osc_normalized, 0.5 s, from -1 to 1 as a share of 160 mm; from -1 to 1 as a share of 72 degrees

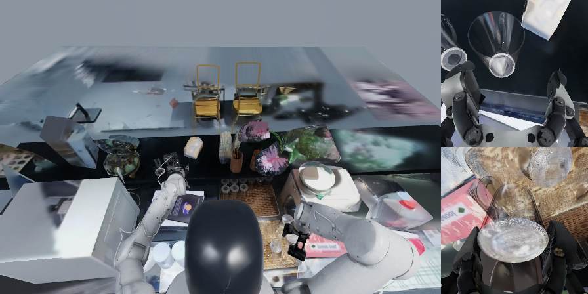R 287 -355 197, 2 1 -100, 46 89 2, 82. L 650 220 294, 86 8 -50, 14 -99 8, 89. Camera -45 -8 1196, 68 -1 -73, -3 -100 -1

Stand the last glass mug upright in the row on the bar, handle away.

[0.423, 0.476, 0.348, -0.037, -0.294, 0.337, 0.33, -0.180, -0.498, 0.078, -0.372, 0.224, -0.087, -0.50]
